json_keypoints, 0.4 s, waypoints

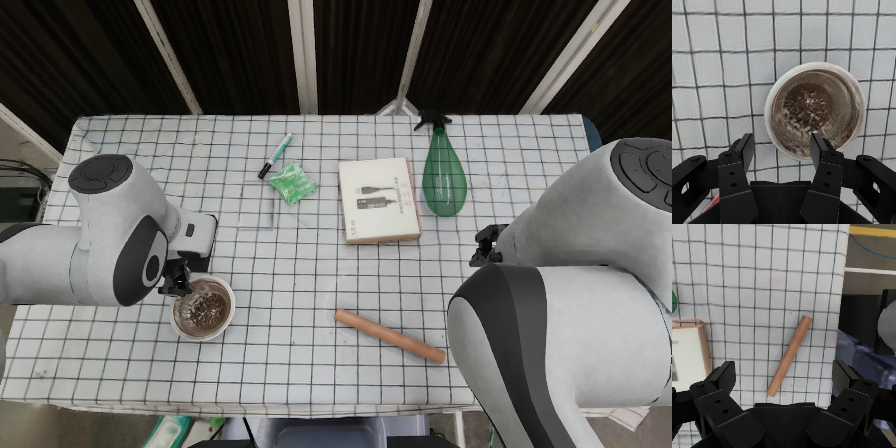R 326 -250 303, -3 0 -100, -100 -3 3, 85. L 411 236 126, -10 1 -99, -99 6 10, 51. Camera 218 -32 838, 38 -2 -93, -2 -100 1
{"right": {"points": [329.2, -249.1, 422.5, 378.0, -248.3, 300.9, 273.2, -251.0, 304.1]}, "left": {"points": [423.5, 234.7, 245.5, 376.0, 238.4, 129.8, 446.2, 234.1, 122.4]}}

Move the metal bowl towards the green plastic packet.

{"left": {"points": [433.5, 230.1, 217.5, 383.6, 232.0, 102.8, 453.7, 229.0, 94.1]}}
